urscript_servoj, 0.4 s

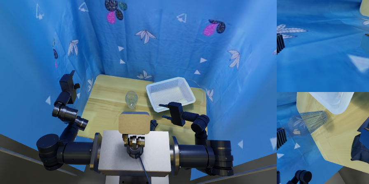R joints 107 -97 72 126 32 -95 -95, 359 -173 177, 43 72 -54, -52 -29 -80, 91. L joints 31 91 -63 -134 7 127 68, 465 405 406, 93 3 -37, -37 1 -93, 92. Camera -171 -23 1284, 53 2 -85, 3 -100 -1
servoj([1.8726, -1.6978, 1.2553, 2.2051, 0.5563, -1.6590, -1.6564]) # right
rq_move(1) # right
servoj([0.5337, 1.5803, -1.1002, -2.3326, 0.1232, 2.2100, 1.1918]) # left
rq_move(0) # left

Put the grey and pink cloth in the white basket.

servoj([1.9904, -1.7150, 1.1303, 2.0723, 0.6183, -1.7349, -1.5376]) # right
rq_move(2) # right
servoj([0.5435, 1.5733, -1.1103, -2.3327, 0.1187, 2.1970, 1.1977]) # left
rq_move(3) # left
